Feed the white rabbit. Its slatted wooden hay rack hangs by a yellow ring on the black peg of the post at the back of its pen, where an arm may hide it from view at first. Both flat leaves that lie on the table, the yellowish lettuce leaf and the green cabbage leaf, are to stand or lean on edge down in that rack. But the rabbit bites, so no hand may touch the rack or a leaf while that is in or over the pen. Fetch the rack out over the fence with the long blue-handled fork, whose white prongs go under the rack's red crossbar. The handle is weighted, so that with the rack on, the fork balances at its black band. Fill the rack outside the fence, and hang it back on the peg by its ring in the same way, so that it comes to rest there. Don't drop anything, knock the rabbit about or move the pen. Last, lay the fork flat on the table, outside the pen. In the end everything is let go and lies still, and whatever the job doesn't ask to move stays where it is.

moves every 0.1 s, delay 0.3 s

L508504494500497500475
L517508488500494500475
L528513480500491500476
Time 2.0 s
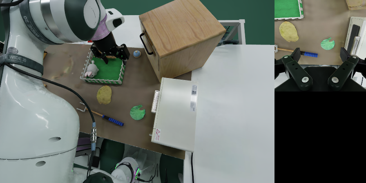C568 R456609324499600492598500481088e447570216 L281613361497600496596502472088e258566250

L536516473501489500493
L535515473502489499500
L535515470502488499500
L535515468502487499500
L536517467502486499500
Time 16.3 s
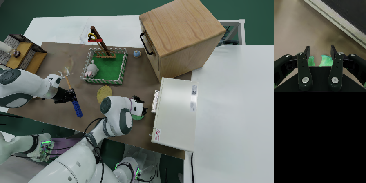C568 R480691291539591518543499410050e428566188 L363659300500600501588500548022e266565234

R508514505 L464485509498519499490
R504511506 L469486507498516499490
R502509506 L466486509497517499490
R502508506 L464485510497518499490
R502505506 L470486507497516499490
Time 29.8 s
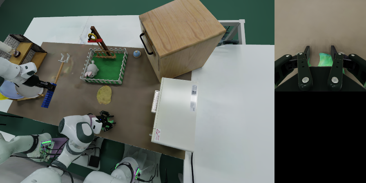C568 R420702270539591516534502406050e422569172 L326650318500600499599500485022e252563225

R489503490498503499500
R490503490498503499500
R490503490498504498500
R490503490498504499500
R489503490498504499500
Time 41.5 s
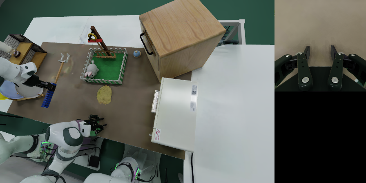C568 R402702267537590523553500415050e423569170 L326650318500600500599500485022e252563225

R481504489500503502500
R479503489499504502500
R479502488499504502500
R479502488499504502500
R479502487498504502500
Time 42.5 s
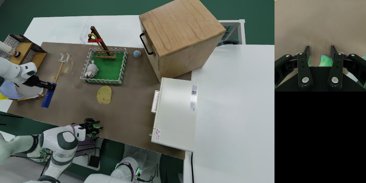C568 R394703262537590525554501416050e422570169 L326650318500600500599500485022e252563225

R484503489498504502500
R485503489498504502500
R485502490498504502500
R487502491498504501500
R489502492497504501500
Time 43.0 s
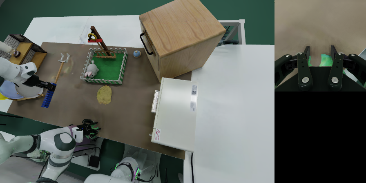C568 R391703260537590525555501416050e422570169 L326650318500600500599500485022e252563225

R490502493497504501500
R491502494498504502500
R491502494498504502500
R492502494498504502500
R492502495498504502500
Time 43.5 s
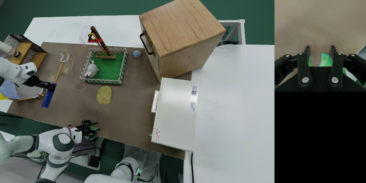C568 R389702259537590525555501416050e422570169 L326650318500600500599500485022e252563225

R494502496498503501500
R496502497
R498502499
R500502499
hold
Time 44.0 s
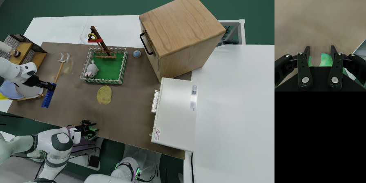C568 R388703258537590522552500414050e422570170 L326650318500600500599500485022e252563225

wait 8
R503496502
R506491503
R506481503 L507500501
R505471503 L514500502
R505462504500492495500 L525500503
R505455506499486490500 L534499505
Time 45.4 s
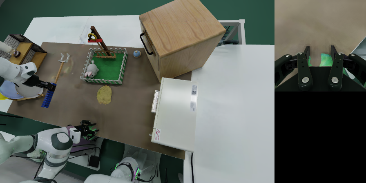C568 R387703257536591521550500414050e423569171 L326650318500600500599500485022e252563225

R501456503499481487500 L543499506
R498459501498479485500 L550499507
R500467502500483488500 L539499506
R500474502499483487500 L541500507
R500479501499482486500 L542499508
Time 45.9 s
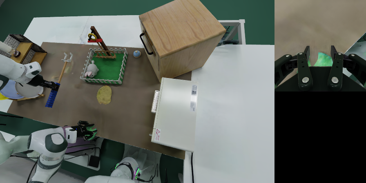C568 R387696256540589520559492420050e425570167 L335650318500600500599500484022e255563229

R500482502499484488500 L535498507
R496484499499483487500 L539498507
R494486497498482486500 L542498506498500501490
R494486498498484488500 L535498505
R492487497497484487500 L538498505498500502490
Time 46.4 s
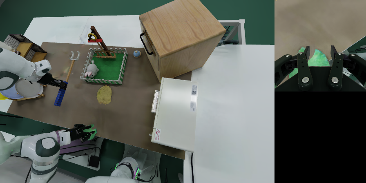C568 R386692254546585526572481433050e426570165 L349650320501600500599499484022e263565237

R491486497497482486500 L540499505498499503490
R493486499498485487500 L532498504498499503490
R492487498498484487500 L535498505498500503490
R491487497497482486500 L538498506498500503490
R493487499498485488500 L530497506498500503490
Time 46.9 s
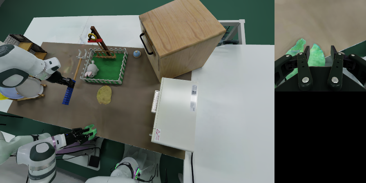C568 R383692250552580532580469448050e425570167 L363651321503600500599497484022e271567244

R492486498497483486500 L532497506498500503490
R491486497497481485500 L533498506499500503490
R488486496496479483500 L532497506499500503490
R487487494496478482500 L531498506499499503490
R486488494496478482500 L521498505499499503490
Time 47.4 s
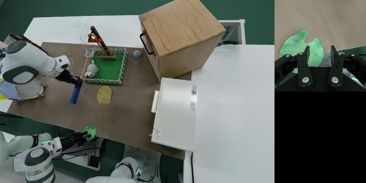C568 R380692246555574538583456465050e424569171 L376651322503600499599497484022e280571250

R486488496496478482500 L511498504499499503490
R486489497495478482500 L502498503499500503490
R486489498495478482500 L498497502499500503490
R486490498495478482500 L496496501499500503490
R486491498494479482500e490504491 L496496501499500503490
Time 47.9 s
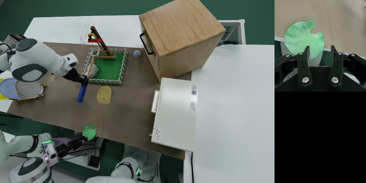C568 R375692240556566550579439491050e422568176 L386651324502600499599497484022e286576255

R489490500496479482500 L497497501
R491489504498478481500 L498499501
R492492505499477480500
R493496506500477479500
R494505509501477480500
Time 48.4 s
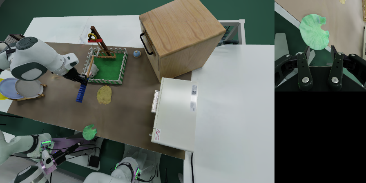C568 R369693234553562558567428518050e420569182 L386650324500600499599500484022e287577256

R495512512502479482500
R498516514502482485500
R500512516503488488500
R501511517503490489500e482517461
R500510517503492490500
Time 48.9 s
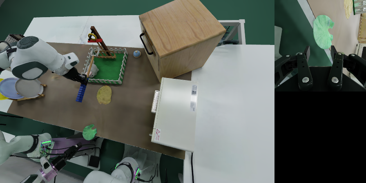C568 R366695230546558567546419537050e418570174 L385650324500600498599500484022e287577257

R501510515502492491500
R502510514502493491500
R502510513502494492500
R502510513502494492500
R501510514502494492500
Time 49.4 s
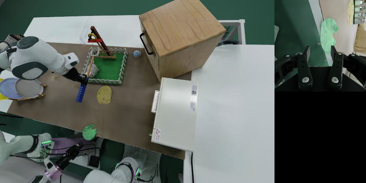C568 R366700231543554572535416542050e414573166 L386650324500600498599500484022e287577257

R502508514502495493500
R502505514502497494500
R502502513502498495500
R501501513502499495500
R501501512502499496500
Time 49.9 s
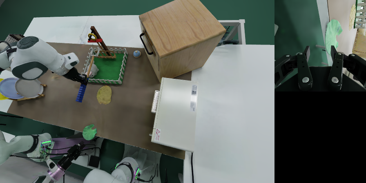C568 R366703231541553574529415545050e413575163 L386650324500600498599500484022e287577257

R501501512502499496500
R501501511503499496500
R500500508503499497500
R499499504
R498499502
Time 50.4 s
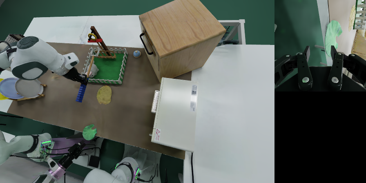C568 R366703232541552575526415545050e412576162 L386650324500600498599500484022e287577257

R497498500
R498499499
R499499499
hold
hold
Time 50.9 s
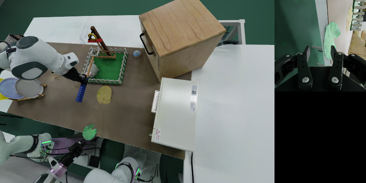C568 R366703234542549577523413543050e410578158 L386650324500600498599500484022e287577257

R501500499
R501500499
R501500499
R501500499
R501500499
R501500499
R501500499
R502499499
R502499500
R502499500
R502499501
R503499501
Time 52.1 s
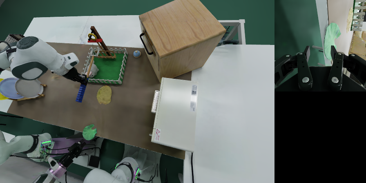C568 R365703234541550576524413543050e410578158 L385650324500600498599500484022e287577256

R503499501
R502499501
hold
hold
hold
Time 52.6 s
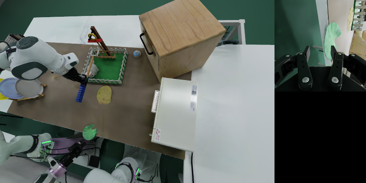C568 R366703234542550576524413544050e410578159 L385650324500600498599500484022e287577256

R504499506500500500490 L502500507
R507499512500500500490 L503500513
R510499516500500500491 L504500520
R509499518 L507500525
R508501517 L509501527
R506503516499498502500 L510502527
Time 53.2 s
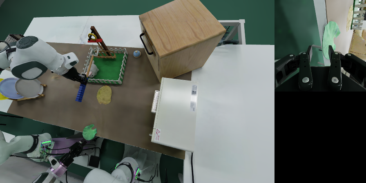C568 R368703236543549576524413543040e410577159 L385650325499600498599500485022e287577257

R505504516499497502500 L510503526498503500490
R504505516499497502500 L510502525498503500490
R502501512499497503500 L509502524498503500490
R500497508499498503500 L509502523498503500490
R497493504499498503500 L508502523498503500490
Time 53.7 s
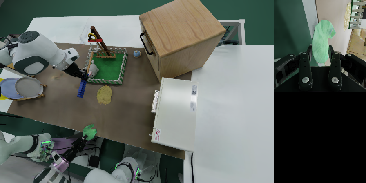C568 R372702242544548575523412542040e411576163 L385650332500600499599500487022e290580260

R496491500499498503500 L508502523498504500490
R497487499 L507502518498504500490
R498486499 L507502514498503500490
R499488498e515491518 L506502509498503500490
R499491498e513492517 L505502507498503501490
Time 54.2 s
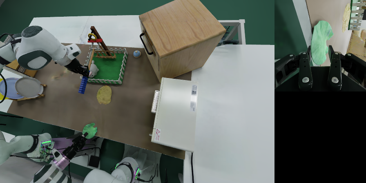C568 R373699245543550575524413544040e413573167 L386650339500600499599500487022e292584264

R500491499 L504502506499503501490
R499490501502499502500 L504502505499503500490
R499490501502499502500 L505501505
R499491501 L504500503
R498494500502499502500 L503498502
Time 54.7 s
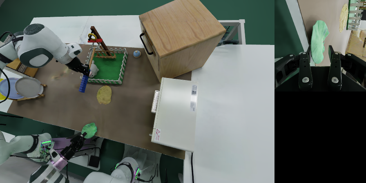C568 R373695246543551575523414545040e418570174 L387650340499600498599500486022e294586266

R497496499503498502500 L501497500
R497497499503498502500 L500497499
R497497500504498502500 L500498499
R496496501504499502500 L499500499
R496496501504499502500
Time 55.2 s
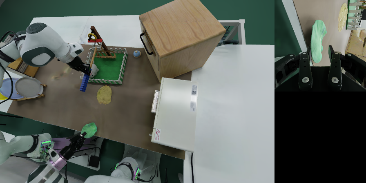C568 R374694246543552574524414546041e421568178 L388650342500600498599500484022e295588267

R496497500503499501500 L499501499
R497497499 L499501499
R498498499 L499501499
L499501499
L499501499
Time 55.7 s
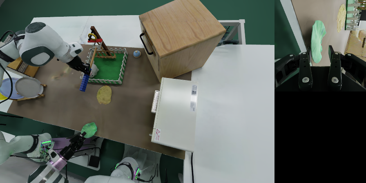C568 R373693246542550575524414544041e421568178 L388650342500600498599500484022e295588268

L499501499
L499501499
hold
hold
hold
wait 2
